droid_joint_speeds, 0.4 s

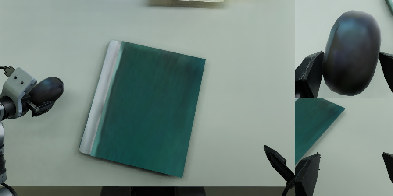R joints 21 -39 -69 -47 28 74 74, 165 -274 182, 72 36 -60, 39 -92 -9, 80. L joints -16 63 9 1 -7 50 -65, 287 290 70, 45 -35 -82, -59 -81 2, 68. Camera 144 10 702, 21 0 -98, 1 -100 0

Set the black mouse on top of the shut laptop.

[0.00, 0.00, 0.00, 0.00, 0.00, 0.00, 0.00, 0.00, -0.01, -0.02, -0.08, -0.19, -0.02, 0.07, -0.01, 0.22]
